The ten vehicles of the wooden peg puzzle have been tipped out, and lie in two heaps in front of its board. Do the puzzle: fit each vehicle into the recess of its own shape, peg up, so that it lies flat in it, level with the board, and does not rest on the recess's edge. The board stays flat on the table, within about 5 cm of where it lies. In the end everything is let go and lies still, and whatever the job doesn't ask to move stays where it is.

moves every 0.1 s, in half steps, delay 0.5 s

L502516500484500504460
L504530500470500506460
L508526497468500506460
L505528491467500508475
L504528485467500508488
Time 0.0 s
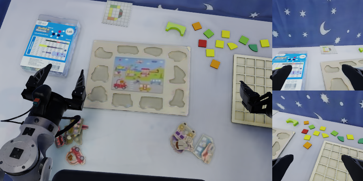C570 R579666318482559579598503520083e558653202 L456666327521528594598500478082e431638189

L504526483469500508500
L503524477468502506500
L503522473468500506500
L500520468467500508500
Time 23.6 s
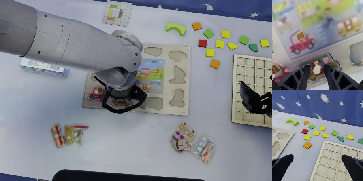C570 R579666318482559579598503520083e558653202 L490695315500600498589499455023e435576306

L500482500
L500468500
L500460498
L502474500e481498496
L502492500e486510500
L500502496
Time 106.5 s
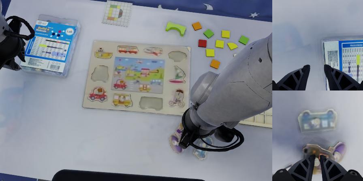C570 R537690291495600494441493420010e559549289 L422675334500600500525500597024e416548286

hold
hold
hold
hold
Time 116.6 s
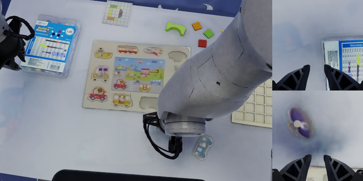C570 R525691294500600507400500501024e543551290 L422675334500600500525500597024e416548286

hold
hold
hold
R501510494
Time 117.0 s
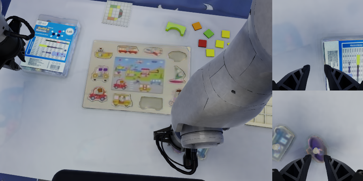C570 R530690285500600499400500496024e544549289 L422675334500600500525500597024e416548286

R502522488
R504524483
R503520490
R502518498
R500514500
R500510500
R500506500
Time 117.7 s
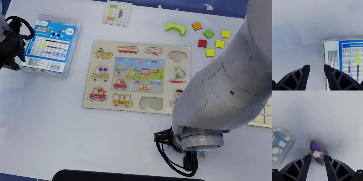C570 R530692284500600499400500497024e543551290 L422675334500600500525500597024e416548286

R500504502
R500504502502498500477
R500502500502498500477
R500502498500500500489
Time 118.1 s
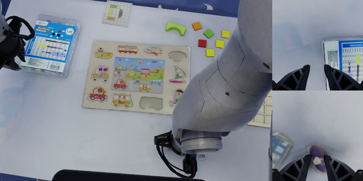C570 R531695283500600499400500497024e543554292 L422675334500600500525500597024e416548286

R500502498500500500491
R500502498500500500491
R500502498500500500491
R500494498
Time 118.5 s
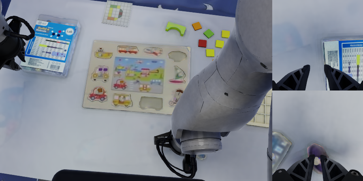C570 R531696283500600500400500497011e542554292 L422675334500600500525500597024e416548286

R500486498
R500476500
R498470500
R498468500
R498468500
R498468500
R498474500
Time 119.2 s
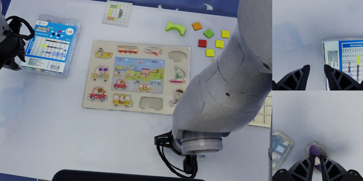C570 R531694283500600500400500497010e543553291 L422675334500600500525500597024e416548286

R498486500
R498494500
hold
hold
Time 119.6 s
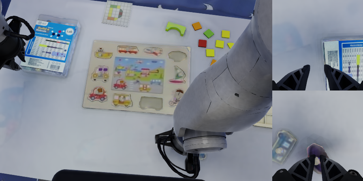C570 R531688283500600500400500497010e544547288 L422675334500600500525500597024e416548286

hold
R495500507e500502502
R487504528504508501491e505506505
R475506560513520504491e509512511
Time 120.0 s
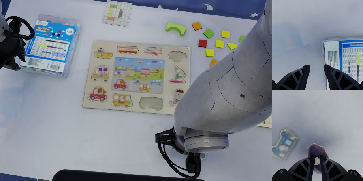C570 R531686283500600500400500497010e545544286 L422675334500600500525500597024e416548286

R466508585519530508491e514520514
R461508606521538509491e518526518
R461506622521548509491e521532522
R464504631522556511491e523536523
R474500634522564511491e527542523
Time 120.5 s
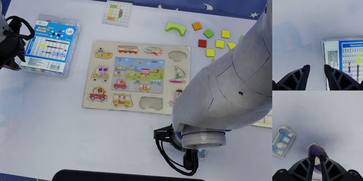C570 R529686287500600502400500501010e545545286 L422675334500600500525500597024e416548286

R488498630518570512491e529544523
R499498623514576512491e529548523
R512500611509580511491e529552521
R520504594502582514491e531552518
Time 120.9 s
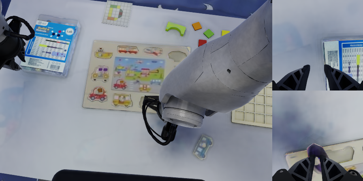C570 R522687308497598517406492532010e549550290 L422675334500600500525500597024e416548286

R527506575498582514491e530552514
R533508558494580515491e530550512
R531512540488576516491e527548509
R530512531486572516491e525546507
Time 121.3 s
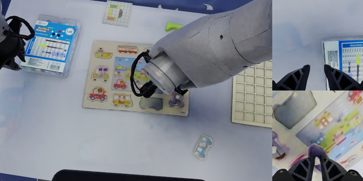C570 R522687334503596529436480574010e555559294 L422675334500600500525500597024e416548286

R523512521486564516491e521542505
R520510514486554514491e519536504
R515508508487544512491e514530502
R509506505491532509491e512522501
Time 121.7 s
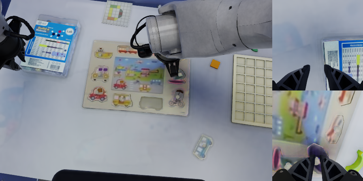C570 R528688347508597521490479597010e561568297 L422675334500600500525500597024e416548286

R504504503495518507491e506514501
R502502502498506502491e502506500
hold
hold
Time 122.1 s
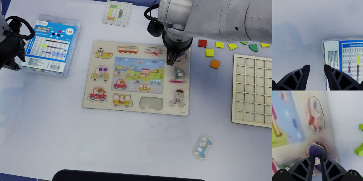C570 R532690351504600508534491594010e565576298 L422675334500600500525500597024e416548286

hold
hold
hold
hold
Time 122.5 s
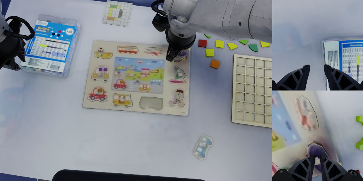C570 R533690351501600504545496589010e566578298 L422675334500600500525500597024e416548286

R502512502
R502522500500502502491
R498518498
R498508498
Re484490502
R498502500e482488502
R504500503
hold
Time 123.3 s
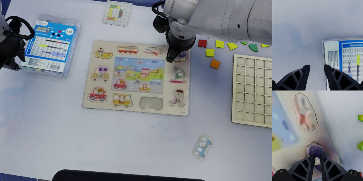C570 R534693351501600504545496589010e566580298 L422675334500600500525500597024e416548286

hold
hold
R500504500
R500504500e484494502
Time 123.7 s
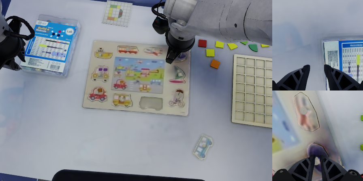C570 R533693351501600504545496589010e565579299 L422675334500600500525500597024e416548286

R500506500e482494502
R502506502
R502504502500500498515
R500502500500500500515
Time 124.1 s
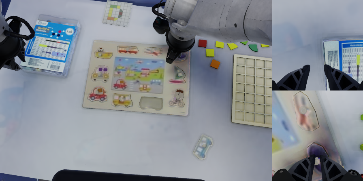C570 R533694351501600504546496589010e564579299 L422675334500600500525500597024e416548286

R500502498500500500512
hold
R500502496
hold
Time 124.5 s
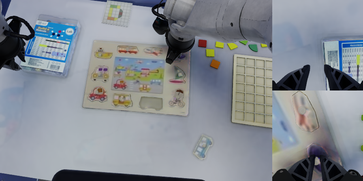C570 R533695351501600504546496589011e562579299 L422675334500600500525500597024e416548286

hold
R500492500
R500482500
R500472502
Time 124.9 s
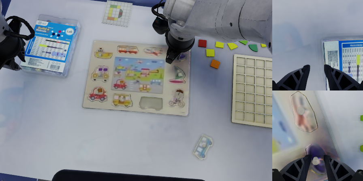C570 R533695352501600505546496589023e562579299 L422675334500600500525500597024e416548286

R500468500
R498466500
R498468502
R498468502e491472495
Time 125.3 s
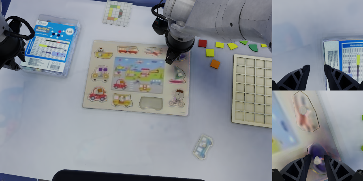C570 R533694351501600504545496589023e562578299 L422675334500600500525500597024e416548286

R498468502e489470495
R500468502
R500470502
R500482500
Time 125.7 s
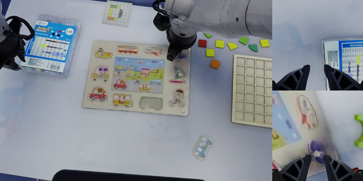C570 R534688351501600504546496589023e563574298 L422675334500600500525500597024e416548286

R500494502
hold
hold
hold
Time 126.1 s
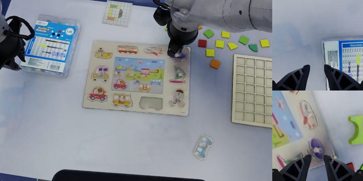C570 R533682351501600504545496589023e562569297 L422675334500600500525500597024e416548286

R500496496e500494498
R500490486502494498500e499480494
R504482471501484496500e498462486
R508474453501480494500e500446480
R515470440503478492500e501434472
R519468425503476492500e500428464
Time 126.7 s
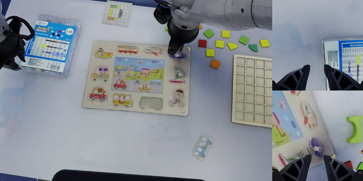C570 R533681351501600504546496589023e562567296 L422675334500600500525500597024e416548286

R524468416501478492500e499426458
R527470412499480494500e498430454
R530474414500484496500e498436454
R528478420500488496500e499448458
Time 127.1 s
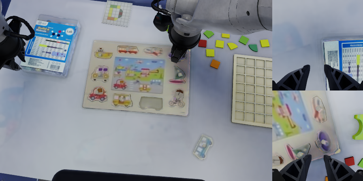C570 R534677344503600506536493593023e562559293 L422675334500600500525500597024e416548286

R522482435498490496500e498460466
R513488460498494498500e499476478
R506494485e499490490
hold
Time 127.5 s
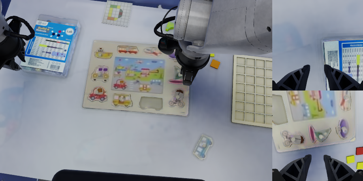C570 R539672328507600507521491597023e562546286 L422675334500600500525500597024e416548286

hold
hold
hold
R510516485500496498500e500504504
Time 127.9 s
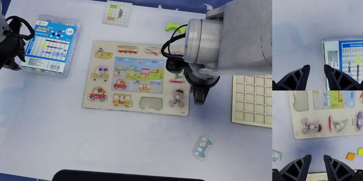C570 R542669317508599507516492598023e562539280 L422675334500600500525500597024e416548286

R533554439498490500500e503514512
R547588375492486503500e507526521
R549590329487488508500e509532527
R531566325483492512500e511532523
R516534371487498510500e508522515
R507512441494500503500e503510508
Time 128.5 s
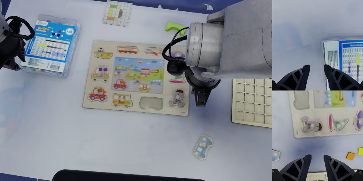C570 R544671315508599508513491599023e562539280 L422675334500600500525500597024e416548286

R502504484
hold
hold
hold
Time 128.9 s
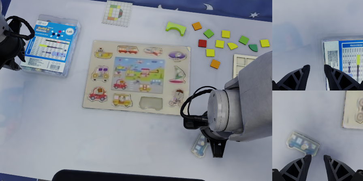C570 R551686286501600503505497600023e564544284 L422675334500600500525500597024e416548286

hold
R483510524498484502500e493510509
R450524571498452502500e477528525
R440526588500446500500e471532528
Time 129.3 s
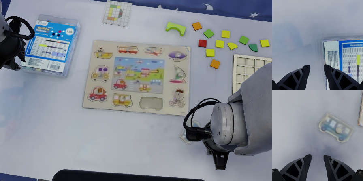C570 R551687282500600501505499600023e564546285 L422675334500600500525500597024e416548286

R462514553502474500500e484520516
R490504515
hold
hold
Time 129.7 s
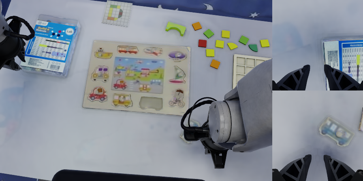C570 R549688284500600499495501600023e563547286 L422675334500600500525500597024e416548286

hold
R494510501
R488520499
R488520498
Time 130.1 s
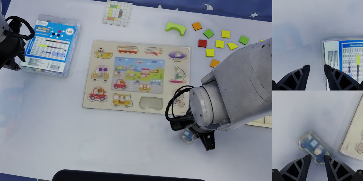C570 R543691293500600500478500598023e560551289 L422675334500600500525500597024e416548286

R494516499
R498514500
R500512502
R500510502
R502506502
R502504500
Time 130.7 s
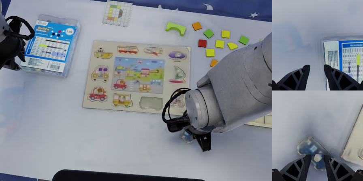C570 R541694293500600500478500598023e559553291 L422675334500600500525500597024e416548286

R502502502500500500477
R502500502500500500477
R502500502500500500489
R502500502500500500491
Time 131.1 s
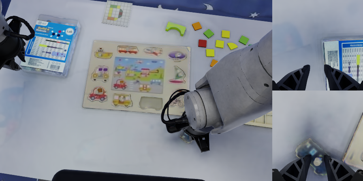C570 R541696293500600500478500598023e559556292 L422675334500600500525500597024e416548286

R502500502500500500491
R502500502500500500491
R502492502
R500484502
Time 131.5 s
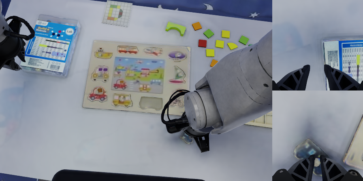C570 R541696293500600500478500598010e559556292 L422675334500600500525500597024e416548286

R498476500
R498470498
R496468499
R496468500
R496470500
R496478500
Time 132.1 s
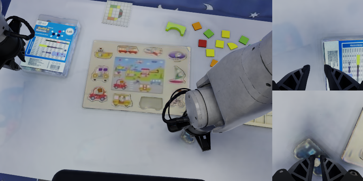C570 R541694293500600500478500597010e559554291 L422675334500600500525500597024e416548286

R496478499
R496474499
R494470499
R494468499
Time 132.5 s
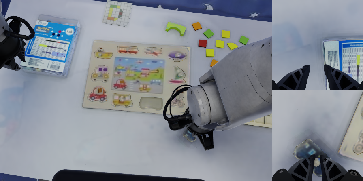C570 R542689293500600500478500597010e560548288 L422675334500600500525500597024e416548286

R496468499
R496478500
R496490500
R496498499
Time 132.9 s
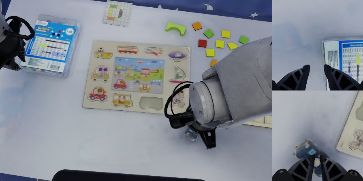C570 R542684293500600500478500598010e560544285 L422675334500600500525500597024e416548286

R496500497
R496500497
R496500499
hold
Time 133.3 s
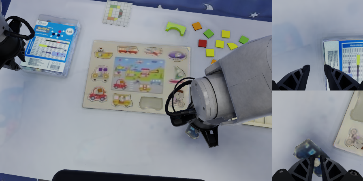C570 R541679293500600500478500598010e561540281 L422675334500600500525500597024e416548286

hold
hold
hold
R496502502500502500491e500502502
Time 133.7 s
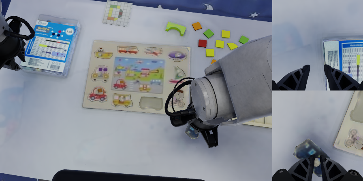C570 R541679293500600500478500597010e561540281 L422675334500600500525500597024e416548286

R482506514502508504491e503510508
R464510533509516507491e508518515
R449514545511524511491e513528521
R440518552512530513491e515538526
R435518559514536512491e518546530
R434518557512542513491e520554532
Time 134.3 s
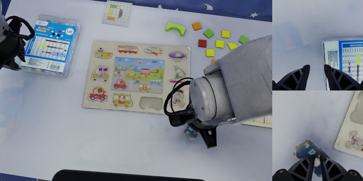C570 R540679293499600500479500598010e561541282 L422675334500600500525500597024e416548286

R440518552507546511491e520558530
R447518547503550510491e520564530
R456518538499550508491e521566526
R467518526495550505491e521568522
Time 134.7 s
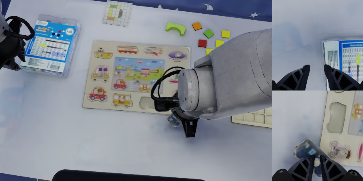C570 R529682303492599509499491600010e563547286 L422675334500600500525500597024e416548286

R476518515490548501491e520566518
R481518506486542500491e518564514
R486516498484538500491e517558510
R491514491484534500491e515550506
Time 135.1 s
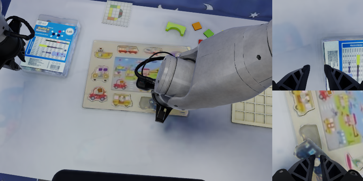C570 R519685313490598517535487593010e567558292 L422675334500600500525500597024e416548286

R495510489484526500491e512540502
R495506493488518499491e508530501
R498504496494510499491e504520501
Re502508500
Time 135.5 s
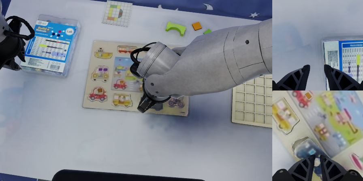C570 R514689315495599512564494577010e571571295 L422675334500600500525500597024e416548286

hold
hold
hold
hold
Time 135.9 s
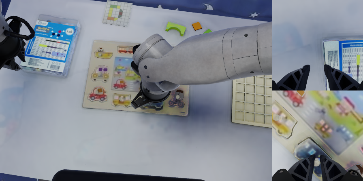C570 R513691313497600503576500565010e574578296 L422675334500600500525500597024e416548286

R500508500
R500516498
R500520498
R500514498
R500508500
hold
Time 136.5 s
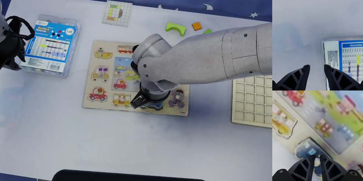C570 R513691313497600502576501564010e574579296 L422675334500600500525500597024e416548286

hold
hold
hold
hold
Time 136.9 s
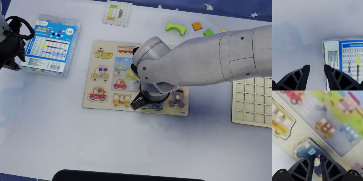C570 R513694313497600502577501564010e573581296 L422675334500600500525500597024e416548286

R500502500
R500504500
R500506500
R500506500
R500506500
R500504500500502500515
R500502498500502500515
R502500498500500500512
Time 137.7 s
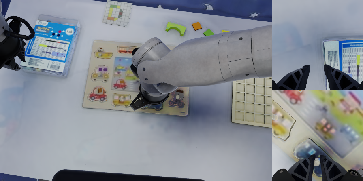C570 R513694313497600502576501564010e573582296 L422675334500600500525500597024e416548286

hold
hold
hold
hold
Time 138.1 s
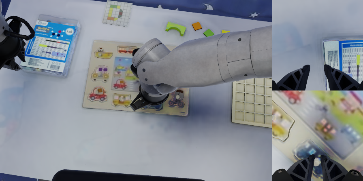C570 R513695313497600502577501564017e573582296 L422675334500600500525500597024e416548286

R500490500
R500480500
R498472502
R498468502
R498470502
R498482502
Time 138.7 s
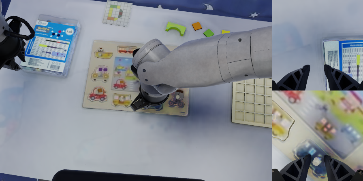C570 R513695313497600502577501564024e573582296 L422675334500600500525500597024e416548286

R496492502
hold
hold
hold
